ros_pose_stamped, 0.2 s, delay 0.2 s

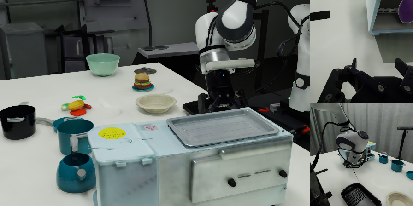R 512 148 100, 12 55 -82, 98 -21 0, 88. Camera 1199 965 578, -45 -82 -36, -88 48 0
pose: {position: {x: 0.5117, y: 0.1477, z: 0.0997}, orientation: {x: -0.743, y: -0.599, z: -0.233, w: 0.185}}
gripper: {position: 0.0880}

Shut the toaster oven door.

pose: {position: {x: 0.5205, y: 0.2215, z: 0.1500}, orientation: {x: -0.736, y: -0.607, z: -0.233, w: 0.190}}
